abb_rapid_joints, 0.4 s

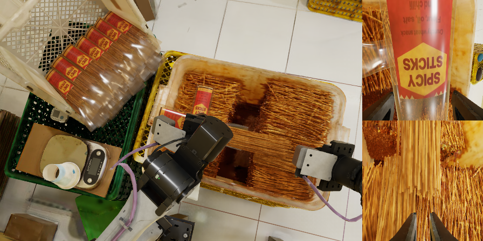R joints 7 73 78 -67 -37 -78, 264 -93 288, 30 64 -70, 93 -4 37, 12. L joints -30 70 86 -74 -21 -110, 266 144 310, 61 6 -79, 80 -9 60, 53. Camera 114 68 1038, 21 16 -96, 24 -97 -11
T_ROB_R: MoveAbsJ [7.4,72.8,78.5,-66.9,-36.9,-78.5], vmax, fine, tool0;
T_ROB_R: g_MoveTo 11.9;
T_ROB_L: MoveAbsJ [-30.4,70.3,86.1,-73.8,-20.9,-110.1], vmax, fine, tool0;
T_ROB_L: g_MoveTo 53.3;

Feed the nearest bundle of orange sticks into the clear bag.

T_ROB_R: MoveAbsJ [6.1,74.2,71.7,-60.7,-42.7,-82.9], vmax, fine, tool0;
T_ROB_R: g_MoveTo 0.0;
T_ROB_L: g_MoveTo 42.2;
